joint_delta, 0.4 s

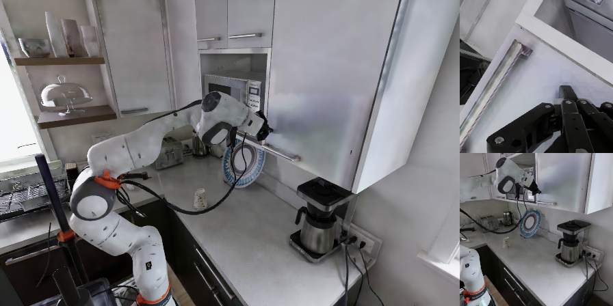R joints -15 -34 3 -116 26 141 32, 538 -62 609, 88 7 -46, 36 53 77, 0. Camera -135 -655 897, 56 72 -40, 79 -62 0

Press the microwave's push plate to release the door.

R516444504459545466541500
